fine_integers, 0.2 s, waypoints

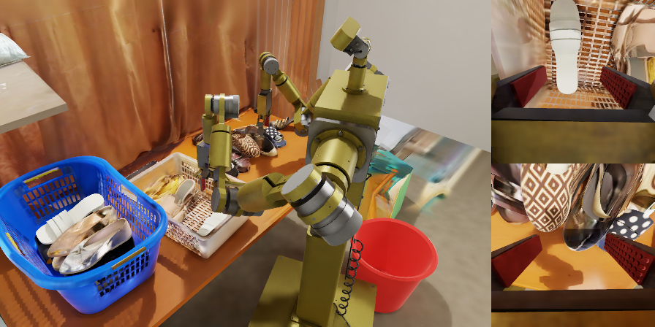R 412 -425 133, 0 -1 -100, 3 -100 1, 83. L 416 109 150, 0 2 -100, 99 -14 0, 78. Camera -71 994 966, 31 -76 -56, -93 -38 0
41192,-42478,13260,31349,459,45,8300,41586,10941,15045,-23611,-20571,-235,7757

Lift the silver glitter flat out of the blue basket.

41369,-42378,13380,31352,455,55,8300,45214,15201,19135,-24072,-20234,-216,8268
